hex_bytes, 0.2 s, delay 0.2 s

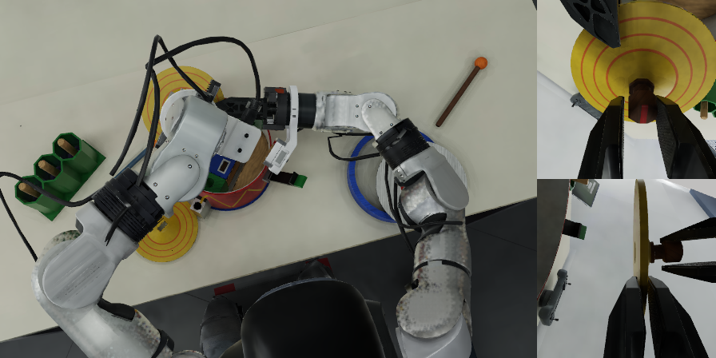R -68 741 270, -100 -9 3, 7 -95 -31, 5. L -113 709 252, -24 86 44, -44 31 -84, 19. Camera 932, 0 98 22, 100 0 0

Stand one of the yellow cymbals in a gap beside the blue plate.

7AC8057BE800800800FFF81C7917FF805803808FFF
